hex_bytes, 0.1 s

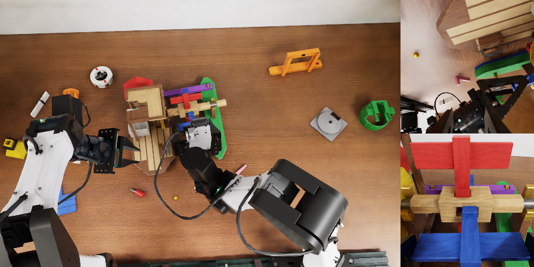R -14 820 352, -18 32 93, 98 -2 19, 84. L -157 774 253, 64 76 12, 6 -20 98, 26. Camera 914, 0 93 37, 100 0 0

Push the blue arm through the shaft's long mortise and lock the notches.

80880D80B7FA80380523A800800800800800800B84
